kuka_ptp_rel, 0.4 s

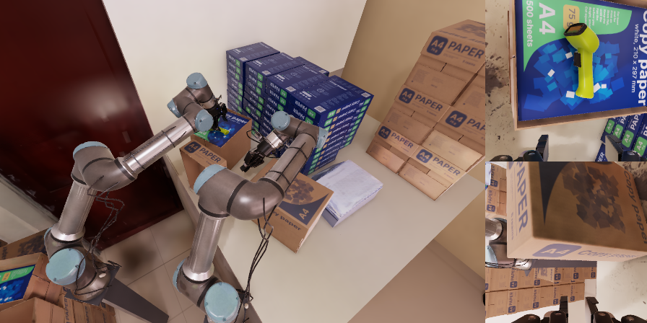R joints 67 -61 62 -42 -68 102, 533 -279 306, -49 62 -61, 46 -41 -79, 20. L joints 51 -49 36 -98 -89 -286, 747 -118 377, 30 -22 -93, 87 -35 36, 60. Camera -150 -406 1120, 66 13 -74, 19 -98 0

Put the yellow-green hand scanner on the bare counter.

R: PTP_REL {A1 0.42, A2 0.02, A3 1.92, A4 -2.56, A5 -0.24, A6 -1.13}
R: GRIP(20.0)
L: PTP_REL {A1 -0.01, A2 -0.52, A3 0.76, A4 -0.65, A5 1.22, A6 -0.06}
L: GRIP(59.8)
